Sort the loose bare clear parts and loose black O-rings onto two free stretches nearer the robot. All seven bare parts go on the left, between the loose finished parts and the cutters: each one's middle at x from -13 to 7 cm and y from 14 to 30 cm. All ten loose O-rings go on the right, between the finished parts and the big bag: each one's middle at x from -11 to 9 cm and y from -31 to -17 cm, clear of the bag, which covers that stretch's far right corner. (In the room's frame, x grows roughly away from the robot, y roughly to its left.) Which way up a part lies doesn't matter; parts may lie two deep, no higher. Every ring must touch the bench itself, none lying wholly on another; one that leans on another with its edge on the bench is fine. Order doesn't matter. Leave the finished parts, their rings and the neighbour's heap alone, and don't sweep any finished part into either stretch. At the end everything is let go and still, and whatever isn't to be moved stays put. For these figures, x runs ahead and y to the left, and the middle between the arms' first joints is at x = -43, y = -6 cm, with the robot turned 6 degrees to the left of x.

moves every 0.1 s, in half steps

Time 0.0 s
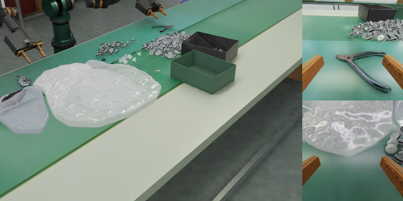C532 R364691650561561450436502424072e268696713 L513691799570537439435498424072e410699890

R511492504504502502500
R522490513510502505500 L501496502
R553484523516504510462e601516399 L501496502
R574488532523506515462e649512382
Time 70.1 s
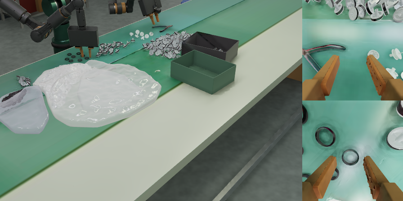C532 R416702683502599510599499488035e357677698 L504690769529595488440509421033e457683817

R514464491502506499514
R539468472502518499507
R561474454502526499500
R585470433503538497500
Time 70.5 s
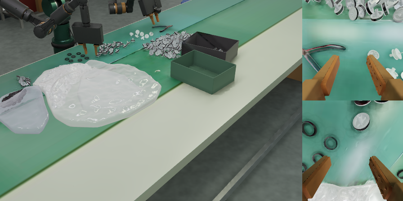C532 R425696676505599511596499472046e364669693 L504690769529595488440509421033e457683817

R604464418505546496500
R599464422506544498500
R590466430506540500500
R565492453503528500500
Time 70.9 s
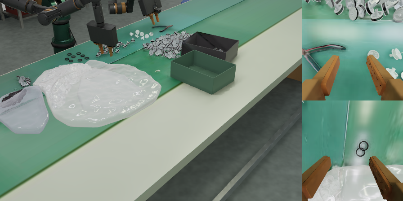C532 R446690661511599513583498444046e373651684 L504690769529595488440509421033e457683817

R542516472502516499500
R519544489501508502500
R506558495
R504550505
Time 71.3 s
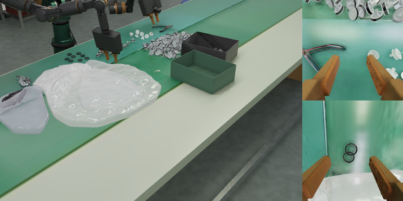C532 R450699659512598513580499439046e373647679 L504690769529595488440509421033e457683817

R501536507
R500518503
R500506500
hold
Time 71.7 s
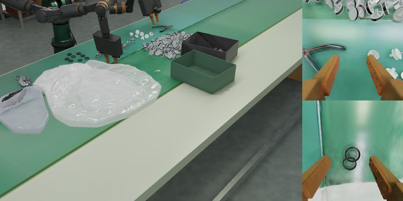C532 R450703660511598514580499440046e373648680 L504690769529595488440509421033e457683817

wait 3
R500502503
R498506504
R501512504
R503516503
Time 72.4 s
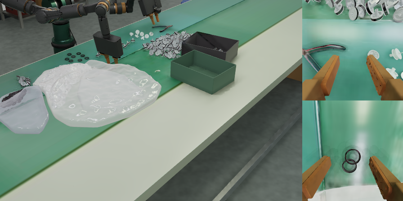C532 R451704660511598513580499440046e373649681 L504690769529595488440509421033e457683817

R503518503
R500518503
R500514503
R501510502
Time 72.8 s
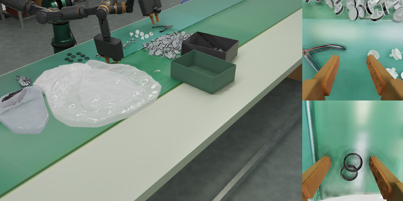C532 R451707661511598513580499440046e373650681 L504690769529595488440509421033e457683817

R498504501500500500485
R495502504500500500485
R497500503500500500489
R498500501500500500495
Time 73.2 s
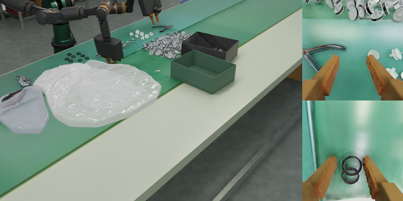C532 R451708662511598513580499440030e372651682 L504690769529595488440509421033e457683817

hold
hold
hold
hold
R500500500500500500492
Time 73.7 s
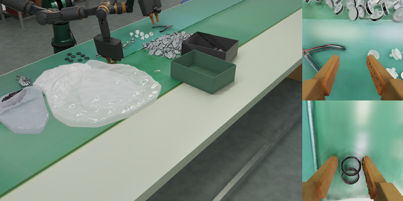C532 R451708662511598513580499440027e372651682 L504690769529595488440509421033e457683817

R500500500500500500492
hold
hold
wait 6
R503496497
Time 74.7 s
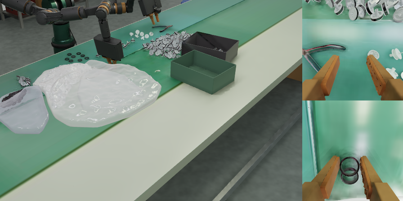C532 R451708662511598513580499440023e372651682 L504690769529595488440509421033e457683817

R505492496
R503480497
R502470499
R503464497500500497500
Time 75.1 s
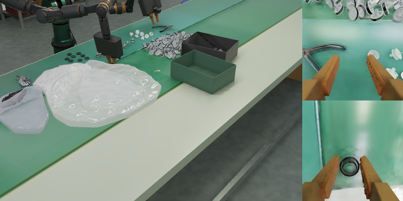C532 R450703661511599513580499440023e373649681 L504690769529595488440509421033e457683817

R502460499499500496500
R502458499496502495500
R502458499494502492500
R497464500
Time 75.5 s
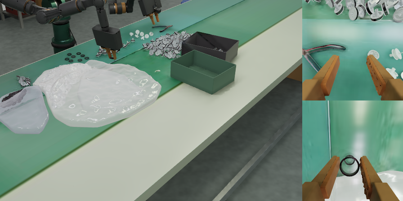C532 R451694661515598511580494440023e372650681 L504690769529595488440509421033e457683817

R497470500500498497500
R471476509506484500500
R446478517510472502500
R410504529517456501500
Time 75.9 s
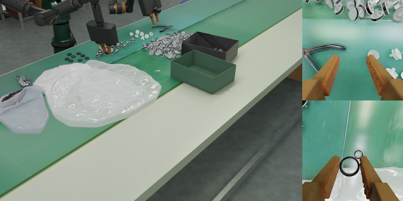C532 R442690664512598518588498453023e369654679 L504690769529595488440509421033e457683817

R382528537520440499500
R381556535521442498500
R389570533522448495500
R423560523516466494500
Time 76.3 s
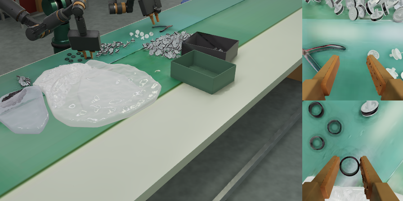C532 R419701671503594535600500492023e358669679 L504690769529595488440509421033e457683817

R452546514510480497500
R478522505504490499500
R493506501
R500500500
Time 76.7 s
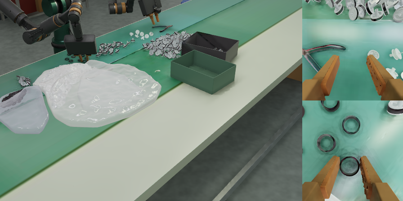C532 R415704673502592538600499498023e354673679 L504690769529595488440509421033e457683817

R500500500
hold
hold
hold
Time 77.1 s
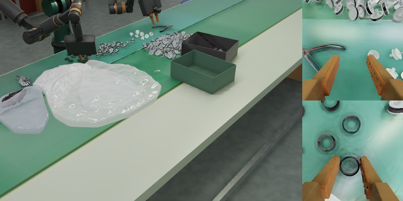C532 R415704672502592538600499498023e354673679 L504690769529595488440509421033e457683817

R500500500500500500508
R500500500500500500508
R500490500500500500505
R500480500
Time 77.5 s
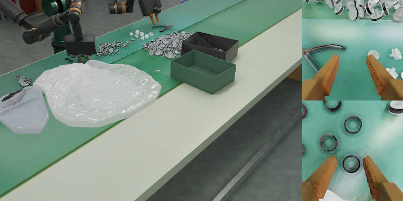C532 R414703672501592538600499498031e355672679 L504690769529595488440509421033e457683817

R512462495496506501508
R522448489493512504508
R549446477485524507500
R571450466479536510500
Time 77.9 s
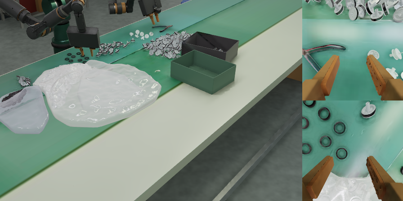C532 R422693669502595531599503484039e361664678 L504690769529595488440509421033e457683817

R593464458472548510500
R607478450468556511500
R593488455471550503500
R575494465474540493500
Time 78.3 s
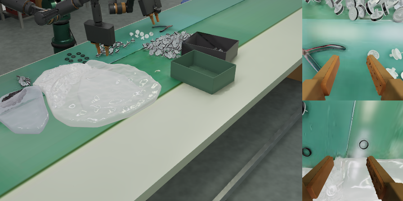C532 R442689659507599508585499448039e372650680 L504690769529595488440509421033e457683817

R547520481484526500500
R525540492496514508500
R510548497501506507500
R503552497
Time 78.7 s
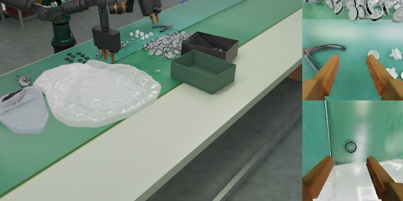C532 R447697657505600504580498439039e374646681 L504690769529595488440509421033e457683817

R501542502
R500530503
R498516501
R500504500
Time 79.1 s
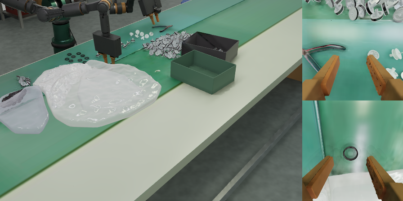C532 R447703657504600504580499439039e374648682 L504690769529595488440509421033e457683817

hold
hold
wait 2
R500504500
R500508500
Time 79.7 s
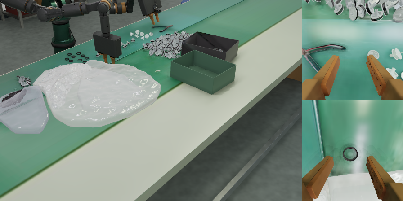C532 R448703657504600504580499440039e374648682 L504690769529595488440509421033e457683817

R500512500
R500516500
R498520501
R498520501
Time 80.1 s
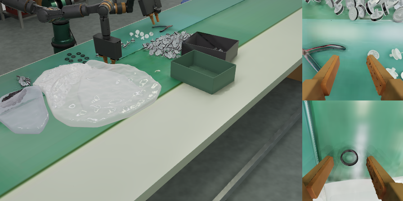C532 R448706657504600504580499440039e374649683 L504690769529595488440509421033e457683817

R500514500
R500508500
R501504502500500500487
R500502500500500500487
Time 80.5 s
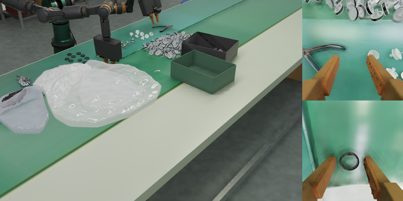C532 R448708658504600504580499440031e373649683 L504690769529595488440509421033e457683817

R500500500500500500493
hold
R500502500498500501493
R500500500498500501493
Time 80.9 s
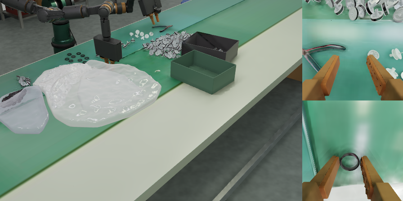C532 R448708658504600504580499439024e374649683 L504690769529595488440509421033e457683817

hold
hold
hold
R500500500500500500507
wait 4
R502496499
R502492499502498499500
R502482499505498496500
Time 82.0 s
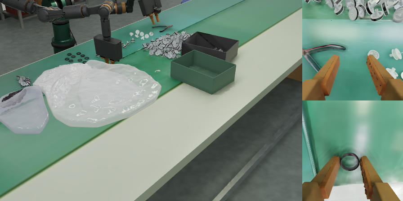C532 R448707658504600504580499440024e374648683 L504690769529595488440509421033e457683817

R502472499506500495500
R502464499505502493500
R502460499506500492500
R502458499502500490500
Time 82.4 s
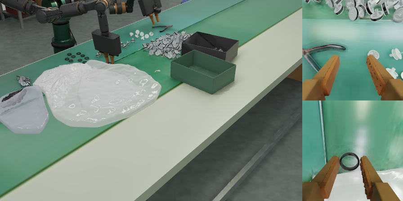C532 R448699658509599508580497440024e373649681 L504690769529595488440509421033e457683817

R502458499499502490500
R501464502499500493500
R497472500
R479478515498486501500
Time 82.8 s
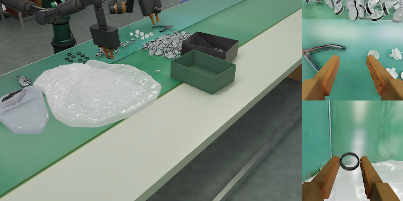C532 R447692658513599508581494442024e371651681 L504690769529595488440509421033e457683817

R462478529497474503500
R435500550494456505500
R414522565492442506500
R413546568492442506500
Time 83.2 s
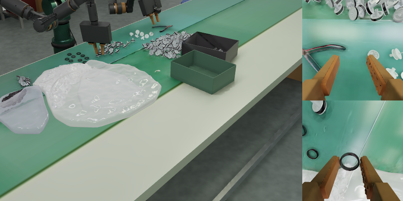C532 R433693669506600506596495474024e366662684 L504690769529595488440509421033e457683817

R419558563495446507500
R442552543497462505500
R465542527498478504500
R485520513500490503500
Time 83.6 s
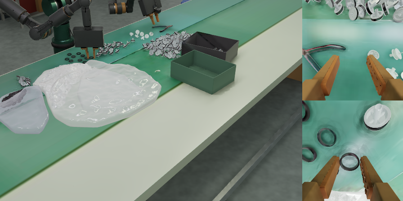C532 R422703678501600505600499498024e358673689 L504690769529595488440509421033e457683817

R495506504
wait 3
R500504500
R500510500
R500512500
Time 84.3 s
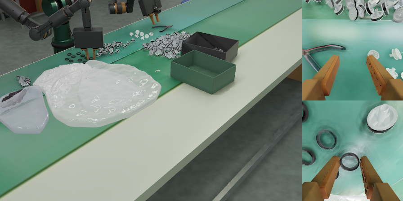C532 R422704678501600505600499499024e358674689 L504690769529595488440509421033e457683817

R500512500
R500506500500500497514
R500502500500500497508
hold
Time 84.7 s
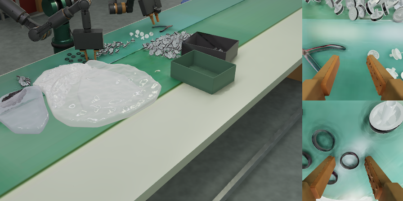C532 R422705678502600505600498499034e357675689 L504690769529595488440509421033e457683817

hold
hold
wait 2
R500488500
R498476501
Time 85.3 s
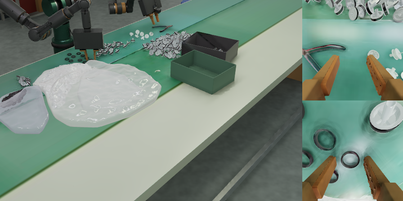C532 R422704677502600504600498499032e357675689 L504690769529595488440509421033e457683817

R492460494500500497500
R487446488502502493500
R463452468503502479500
R443462451506500466500
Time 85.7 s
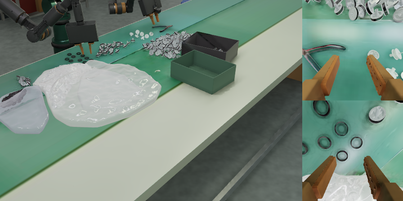C532 R416694673513599506599487498032e354676686 L504690769529595488440509421033e457683817

R427478441507502462500
R424486438506502461500
R443494454505502472500e443540501
R466498472503502485500e471522509
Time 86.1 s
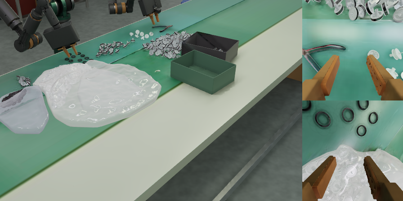C532 R403691662535593510594465496032e340685683 L504690769529595488440509421033e457683817

R487498490502500493500
R495500497
hold
hold
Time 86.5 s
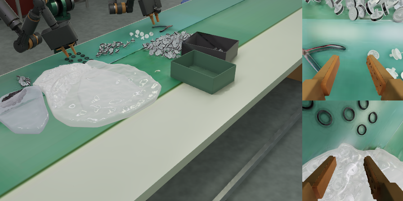C532 R402691661537592510593463497032e339686684 L504690769529595488440509421033e457683817

hold
hold
hold
hold
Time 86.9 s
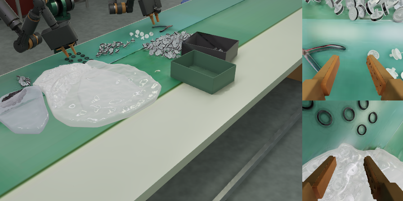C532 R402691661537592510593463497032e339686684 L504690769529595488440509421033e457683817

hold
hold
hold
hold
